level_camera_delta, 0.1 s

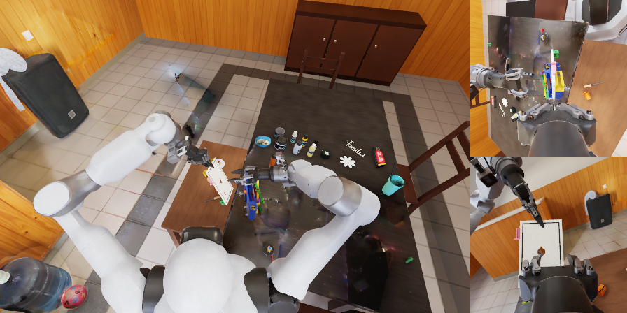R 2 837 571, -95 30 12, 22 35 91, 61. L -79 780 580, 52 85 10, -85 53 2, 4. Camera 1162, 2 77 63, 100 -2 0

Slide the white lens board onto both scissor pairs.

R505498502501500500501 L500500500500500500496
